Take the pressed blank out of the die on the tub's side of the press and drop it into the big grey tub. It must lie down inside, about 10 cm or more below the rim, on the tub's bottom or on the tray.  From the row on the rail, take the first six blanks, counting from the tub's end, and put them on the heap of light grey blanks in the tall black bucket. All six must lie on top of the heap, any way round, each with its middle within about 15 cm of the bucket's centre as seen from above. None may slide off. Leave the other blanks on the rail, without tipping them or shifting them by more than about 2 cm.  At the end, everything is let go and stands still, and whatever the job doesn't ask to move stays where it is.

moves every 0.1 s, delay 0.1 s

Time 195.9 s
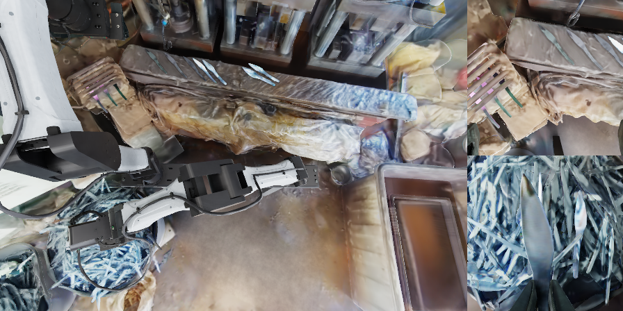C573 R406682240443581487479501598012 L432597356498587550600501502098

R468536505500507508490
R474529504500505507490
R480520504500504507490
R482513504501504507490
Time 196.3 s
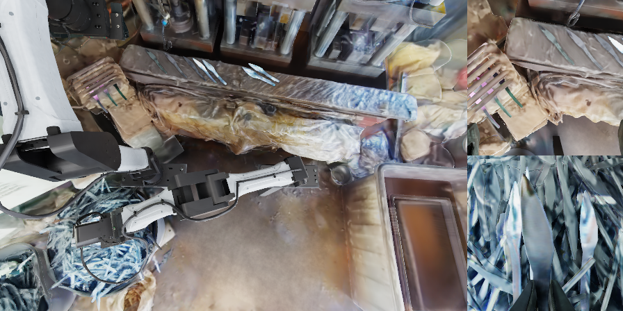C573 R401696240442580488481501598012 L432597356498587550600501502098

R485507504501504506490
R486504504501504506490
R488501504501504505490
R489500504501504505490
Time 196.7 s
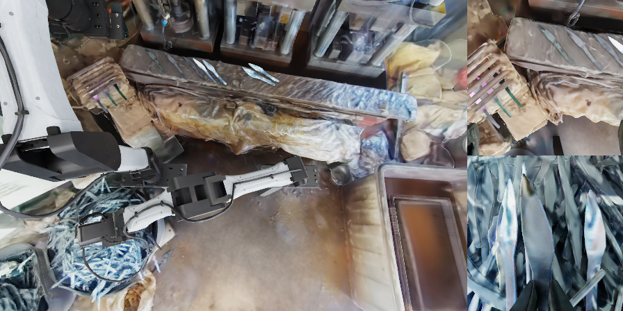C573 R399699240441580488482501598012 L432597356498587550600501502098

R490499505501504505490
R492498505501504504490
R492498505501504504490
R492498505501504504490
R492498505501504504490
